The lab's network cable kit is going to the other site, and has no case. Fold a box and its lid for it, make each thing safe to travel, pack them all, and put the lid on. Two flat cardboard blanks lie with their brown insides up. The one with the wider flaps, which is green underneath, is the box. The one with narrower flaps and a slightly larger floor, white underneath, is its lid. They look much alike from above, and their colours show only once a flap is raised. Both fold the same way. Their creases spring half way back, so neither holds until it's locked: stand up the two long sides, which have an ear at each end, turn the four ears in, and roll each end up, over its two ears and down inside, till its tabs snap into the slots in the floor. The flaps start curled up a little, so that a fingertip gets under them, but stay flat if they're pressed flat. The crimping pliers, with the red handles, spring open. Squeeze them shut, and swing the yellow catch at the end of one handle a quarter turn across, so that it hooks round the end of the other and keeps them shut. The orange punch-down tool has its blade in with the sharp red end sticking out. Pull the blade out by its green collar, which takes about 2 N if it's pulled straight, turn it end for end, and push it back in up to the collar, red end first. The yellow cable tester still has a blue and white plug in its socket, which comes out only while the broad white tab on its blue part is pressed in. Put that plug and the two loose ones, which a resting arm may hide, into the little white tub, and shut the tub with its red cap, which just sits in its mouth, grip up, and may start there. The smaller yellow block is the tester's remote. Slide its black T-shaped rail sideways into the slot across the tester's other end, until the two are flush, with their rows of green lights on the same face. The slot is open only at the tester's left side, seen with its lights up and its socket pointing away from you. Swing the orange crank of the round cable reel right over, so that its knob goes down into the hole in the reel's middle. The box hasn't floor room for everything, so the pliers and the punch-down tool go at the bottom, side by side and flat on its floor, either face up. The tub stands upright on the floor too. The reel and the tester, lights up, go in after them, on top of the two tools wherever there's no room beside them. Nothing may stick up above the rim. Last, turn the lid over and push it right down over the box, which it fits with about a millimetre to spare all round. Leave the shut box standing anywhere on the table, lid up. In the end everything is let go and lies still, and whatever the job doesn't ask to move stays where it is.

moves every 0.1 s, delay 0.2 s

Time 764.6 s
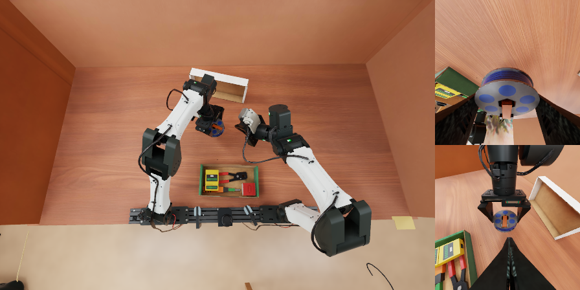C573 R522673320426553541549501587000 L501697327531594484547500589083

hold
R508503496497503498514 L502497497501504499490
R516505493494507496506 L504493496502509499490
R522505491493510495500 L505489495503513498490
R524503493495513494500 L506486496505515497490
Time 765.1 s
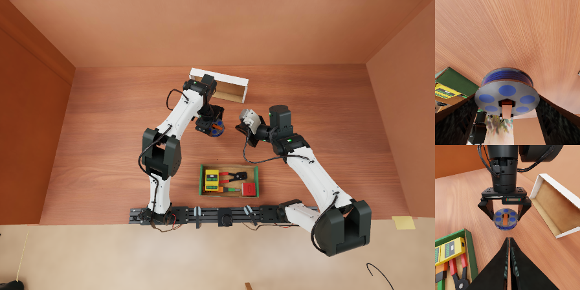C573 R523674319426555539549504587005 L501697327531594484548500588083

R531505492493517492509 L509485495507519497490
R537507490490520490509 L509485490507523498490
R542504492490522489511 L508485486507527498490
R542499494492523488506 L508484486508528498490
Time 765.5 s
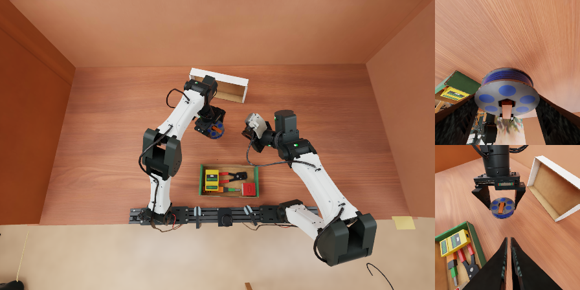C573 R530676314434563541558508581008 L501697324529594480560499580083

R543496496493524488509 L507485485508529498490
R543492498495524488506 L506486483507529498490
R544491498495524487509 L505486483507529498490
R545493496494524487507 L504486483507528498490
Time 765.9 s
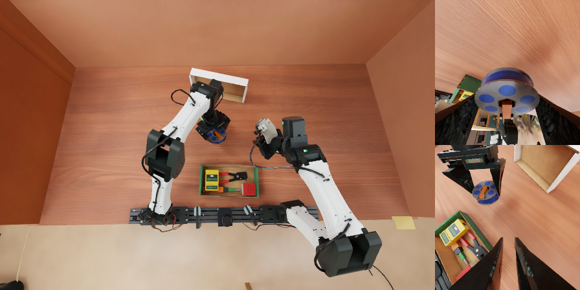C573 R543680308451577542574511566020 L503697318523594474579498561083

R546495495493524487509 L504488482506528498490
R546496494493524487506 L504489481506529498490
R539495497495520488506 L503490484505525498490
R533495499496517489500 L502489487505521498490
